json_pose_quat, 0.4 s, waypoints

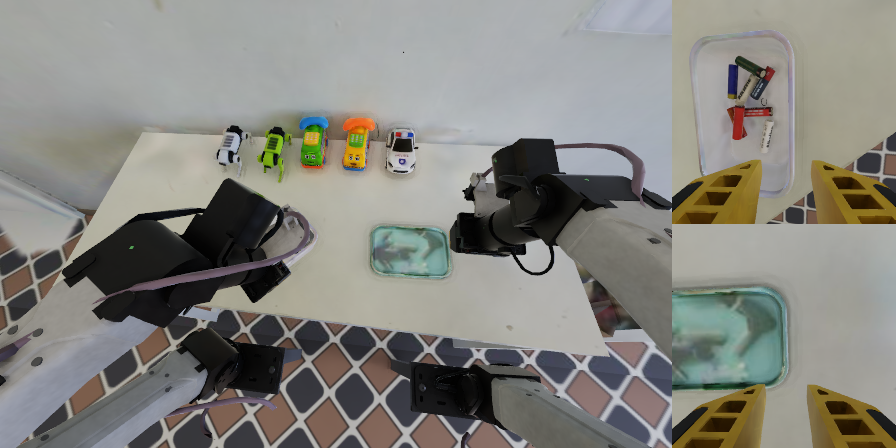R 262 -220 102, 22 -1 -98, 1 -100 1, 26. L 182 148 128, 34 -9 -94, -70 -69 -19, 31. Camera 56 4 563, 43 7 -90, 10 -99 -3
{"right": {"position": [0.262, -0.220, 0.102], "rotation": [0.005, 0.994, 0.003, 0.108], "gripper": 0.026}, "left": {"position": [0.182, 0.148, 0.128], "rotation": [0.028, -0.903, 0.390, -0.177], "gripper": 0.031}}

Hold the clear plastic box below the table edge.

{"right": {"position": [0.267, -0.220, 0.117], "rotation": [0.007, 0.991, -0.001, 0.134]}, "left": {"position": [0.176, 0.137, 0.129], "rotation": [-0.007, -0.906, 0.387, -0.169]}}
